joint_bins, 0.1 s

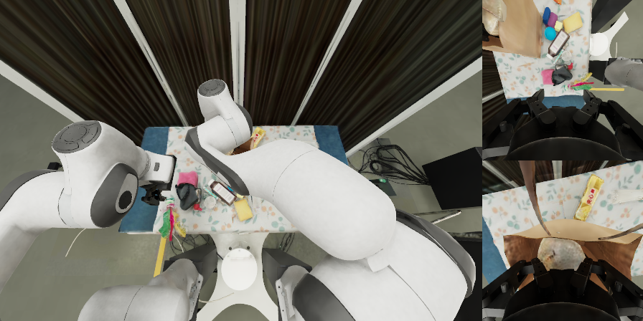R joints 20 17 14 -106 -5 122 -2, 526 86 226, 0 -1 -100, -12 -99 1, 66. L joints 1 -41 1 -152 0 112 46, 333 262 313, 1 0 -100, -100 -1 -1, 85. Camera 208 -3 867, 38 3 -93, 5 -100 -1

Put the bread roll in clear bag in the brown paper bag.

128 133 127 125 126 136 129 198 128 128 128 128 128 128 128 255
